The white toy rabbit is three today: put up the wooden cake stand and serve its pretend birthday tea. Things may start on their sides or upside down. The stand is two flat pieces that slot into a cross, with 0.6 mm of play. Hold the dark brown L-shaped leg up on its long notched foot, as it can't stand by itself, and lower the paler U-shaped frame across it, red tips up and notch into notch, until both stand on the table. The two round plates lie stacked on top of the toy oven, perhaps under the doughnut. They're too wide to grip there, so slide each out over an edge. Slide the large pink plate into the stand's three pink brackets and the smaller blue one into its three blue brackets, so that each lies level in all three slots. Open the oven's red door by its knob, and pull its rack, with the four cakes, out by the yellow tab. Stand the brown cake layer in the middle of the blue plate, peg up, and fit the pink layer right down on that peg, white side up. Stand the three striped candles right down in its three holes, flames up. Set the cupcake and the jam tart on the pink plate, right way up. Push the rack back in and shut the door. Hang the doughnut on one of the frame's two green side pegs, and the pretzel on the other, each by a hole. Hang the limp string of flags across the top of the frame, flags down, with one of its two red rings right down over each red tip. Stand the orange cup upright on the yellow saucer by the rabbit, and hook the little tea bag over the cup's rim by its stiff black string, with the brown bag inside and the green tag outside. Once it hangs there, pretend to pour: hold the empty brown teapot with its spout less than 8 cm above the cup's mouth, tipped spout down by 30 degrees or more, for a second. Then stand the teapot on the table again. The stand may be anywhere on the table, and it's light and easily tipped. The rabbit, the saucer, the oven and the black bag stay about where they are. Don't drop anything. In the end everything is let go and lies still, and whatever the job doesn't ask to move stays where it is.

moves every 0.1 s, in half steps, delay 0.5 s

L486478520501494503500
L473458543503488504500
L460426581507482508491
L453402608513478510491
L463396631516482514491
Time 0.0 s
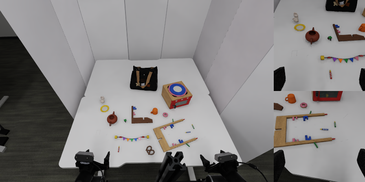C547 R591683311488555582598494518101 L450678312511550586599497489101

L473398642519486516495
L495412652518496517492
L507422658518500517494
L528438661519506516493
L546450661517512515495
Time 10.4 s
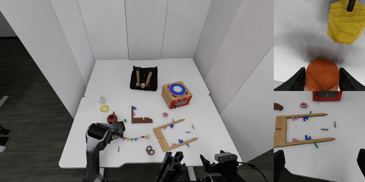C547 R591683311488555582598494518101 L436737361439578514499517401046

L537442496504498497500
L544428501508496497500
L528428502517482492500
L510432502523468489500
L497436501530458483500
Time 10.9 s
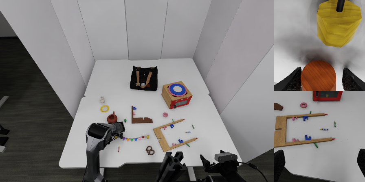C547 R591683311488555582598494518101 L436738359439578511500515401055

L491436500534452480500
L488430497537444478500
L489426495539440474500
L490422493541436473500
L491422491542436471500
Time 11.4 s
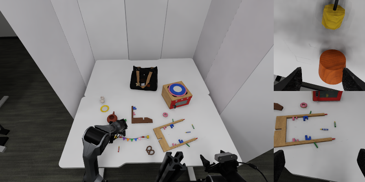C547 R591683311488555582598494518101 L441729357442581510512520403055

L494422490540434470500
L494422488541434469500
L498420486540436468500
L501420485540436466500
L501418483540436466500
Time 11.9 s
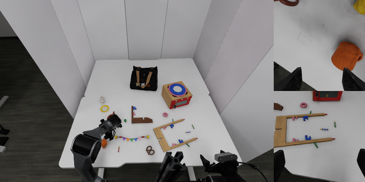C547 R591683311488555582598494518101 L439718355452587508553536423055

L504418482539436463500
L508426484535436463500
L509436486530436461500
L512464493519434460500
L513484500510434460500
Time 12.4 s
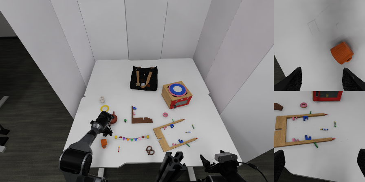C547 R591683311488555582598494518101 L437705352467594512587535466055

L515510509498434462500
L516530517490434460500
L515544520484434459505
L513546524481436460505
L511542529482436463500
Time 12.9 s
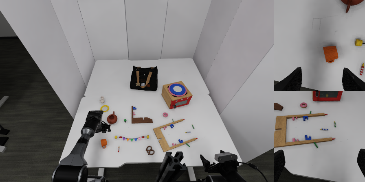C547 R591683311488555582598494518101 L437696348484597516598513516055

L508540530482436463500
L504538533481434465500
L503536535483434465500
L500534538482434467500
L497534539482434467500
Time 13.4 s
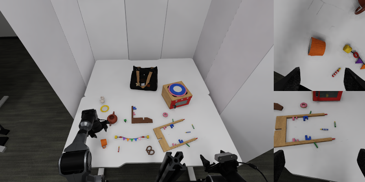C547 R591683311488555582598494518101 L439706350506600502579494561059

L493532539484436468500
L491530538483438470500
L490520535488450474500
L491512533492460481500
L495500524498478490500
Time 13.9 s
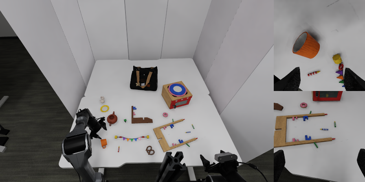C547 R591683311488555582598494518101 L439718354531595495539492592059

L499492517502490496500
L500488513
L498488513
L498488513
L498488513
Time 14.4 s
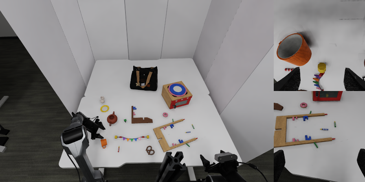C547 R591683311488555582598494518101 L437726359549587498500502600059

L500490509
L500492504
L501494503
L501494503
L502496501
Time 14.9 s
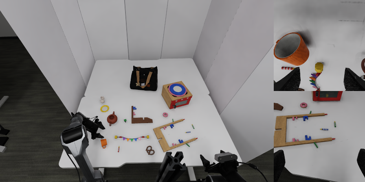C547 R591683311488555582598494518101 L437726360550586500497502600059

L502496501
L503496499
hold
hold
hold
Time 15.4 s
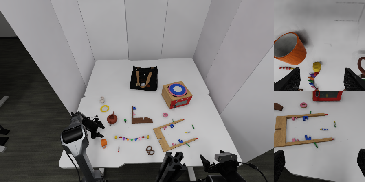C547 R591683311488555582598494518101 L437725361550587501497501600059

hold
L491484482506492496500
L481468469515484492500
L474468452519476489500
L472476447519472489500
L475506444506470487500
L477532445495468487500
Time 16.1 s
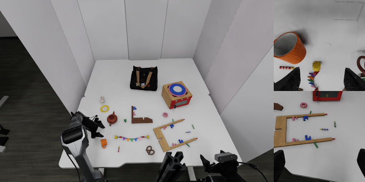C547 R591683311488555582598494518101 L437724361550587502497500600059

L481546451488470488500
L487548458487474490500
L492536474490484493500
L495524487495492496500
L496516494
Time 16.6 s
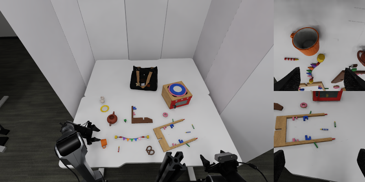C547 R591683311488555582598494518101 L433719351555581518478493597059

L498514495
L498514495
L499514493
L498510495
L499506497
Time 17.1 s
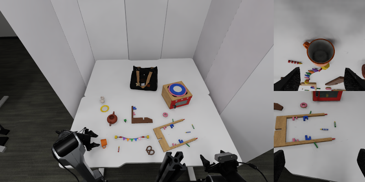C547 R591683311488555582598494518101 L431724345557579522465499594059

hold
hold
hold
hold
L515518505
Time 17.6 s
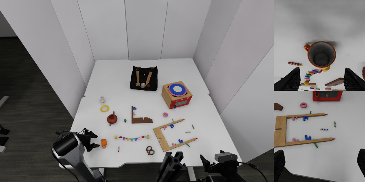C547 R591683311488555582598494518101 L431726345557579522465500593059

L529536509
L536546513499500502500
L538548513
L530542512
L524538511
L514524507
L509512504
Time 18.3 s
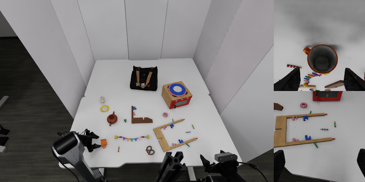C547 R591683311488555582598494518101 L433729345557579522464501593059

L505502503
hold
hold
hold
hold
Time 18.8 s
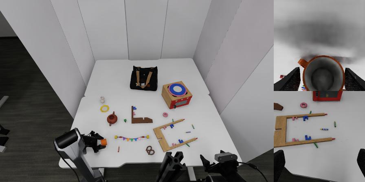C547 R591683311488555582598494518101 L438737347557579522463501593059

hold
hold
hold
hold
L501500498500500500477
L501500498500502500477
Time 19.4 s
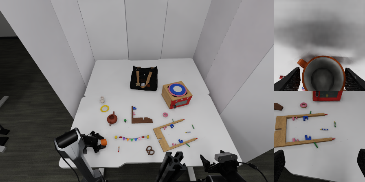C547 R591683311488555582598495518101 L438737347557580522464500593059

L498474499500502500488
L497448501502500501489
L493438506498512508489
L489442510498524514490
L474456518493538528490
L464466525491550538490
L451464534493550548490
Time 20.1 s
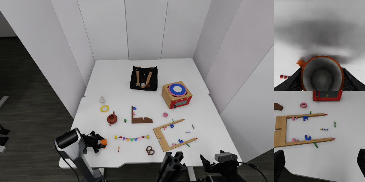C547 R591683311488555582598495518101 L438736347557580521464500593048

L441462541493548552490
L445462542494536550490
L449460542496528547490
L446458558500524551490
L437452577503526559490
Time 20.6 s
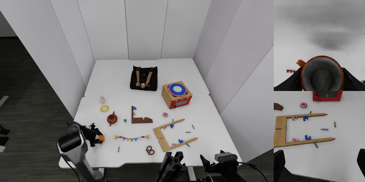C547 R591683311488555582598495518101 L434727351546588508486498599048

L433464599506526567490
L429476613508526572490
L440496609506522562490
L451508603508520554490
L467520613512520550490
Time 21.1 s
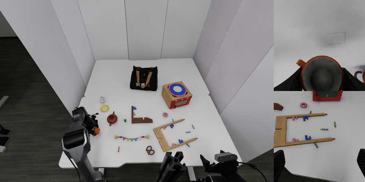C547 R591683311488555582598495518101 L424719362514599499512499599048

L480524628516524550490
L502528645523530550490
L519528657527534550490
L537524650530536545490
L550522643531536541490
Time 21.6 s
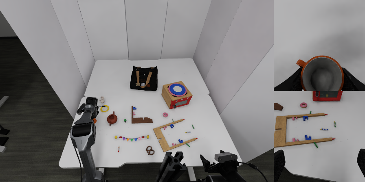C547 R591683311488555582598495518101 L414718383473596502530506595048

L546512613528530531490
L540504588522524524490
L521492554516514514490
L505484531512506508490
L496482518509502504490
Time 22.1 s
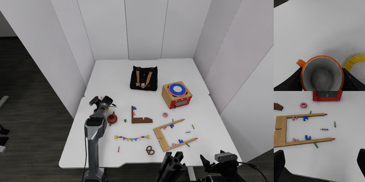C547 R591683311488555582598495518101 L418728410447582523549508587048

L495480515507500503490
L494482513505500503490
L494482513505500503490
L494486508
L496492505
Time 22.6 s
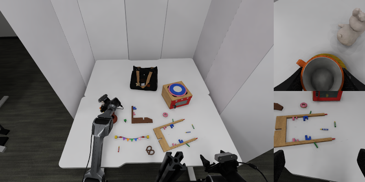C547 R591683311488555582598495518101 L426733422442573537560507580048

L497496501
hold
hold
hold
L498514499504500506490
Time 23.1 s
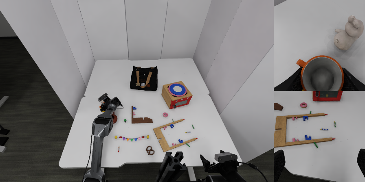C547 R591683311488555582598495518101 L426731424442571539561505579048

L498530499505500513490
L501538498503500512490
L504542495501502507490
L509530495
L510518498
L507510499
L508510497
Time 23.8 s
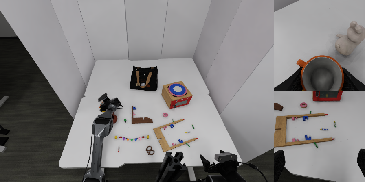C547 R591683311488555582598495518101 L424731425438567541559505581048

L508510497
L508510497
L508510497
L506510496
L506508496
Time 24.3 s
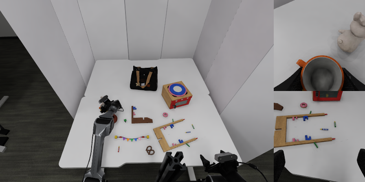C547 R591683311488555582598495518101 L424735424437565542559506581048

L505508498
L505508498
L505508498
L504506497
L504506497
L504506497
L504506497
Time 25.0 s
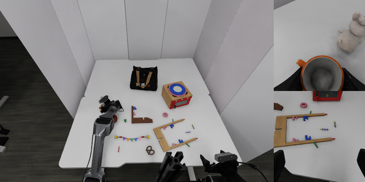C547 R591683311488555582598495518101 L424735424436565542560506580048

L504504497
L504504497
L503504499
L503504499
L503504499
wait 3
L501502498500500500514
L501502498499500502513
L500502500499500502508
L488482507
L499468497
L515454487504498502500
L527430480
L533408476
L519378487505496503500
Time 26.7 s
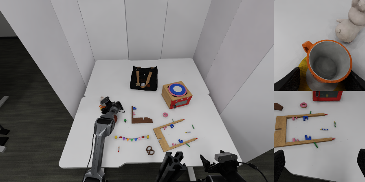C547 R591683311488555582598495518101 L426738423438567541560507579060

L503362495505496504500
L507380494501502498500
L520400494499508493500
L567442490494526480500
L607474489489540471500
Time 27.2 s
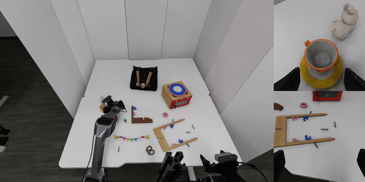C547 R591683311488555582598495518101 L432730420438567542561507579060

L638508490487554463495
L652532492486560460495
L638536490488554464495
L620528490491546467500
L626516486499544464500
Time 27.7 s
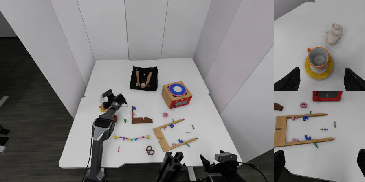C547 R591683311488555582598495518101 L437714419442570542565508576060

L639506482505546461500
L656496474514546456493
L665482469522546453493
L654464469536538453491
L641452469545530455494
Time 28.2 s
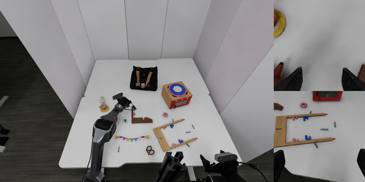C547 R591683311488555582598495518101 L468724415483587546589494545053

L607438471558518466491
L579426469567508474493
L528426473565494489493
L489430477562482500500
L435442478552468516500
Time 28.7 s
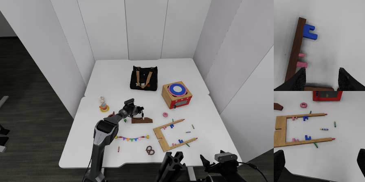C547 R591683311488555582598495518101 L499728406525582551592464513043

L398454476546458528500
L378464469533456542500
L370470461523456549500
L366482452515456552500
L362492446512456554500
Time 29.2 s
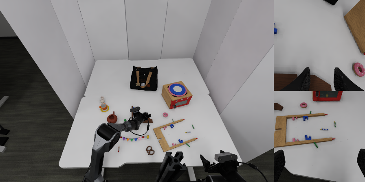C547 R591683311488555582598495518101 L511721396534556576589454494032

L392506458511466543500
L421514471510474531500
L456530490508486517500
L477544498506492507500
L488530501504496500500
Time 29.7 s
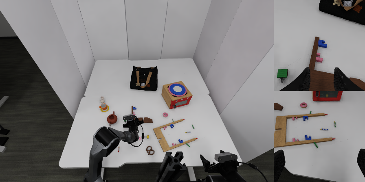C547 R591683311488555582598495518101 L487720387495546589598484514032

L496508505505498498500
L497492507505500498500
L497488507507500499500
L497490507507500499500
L495490506
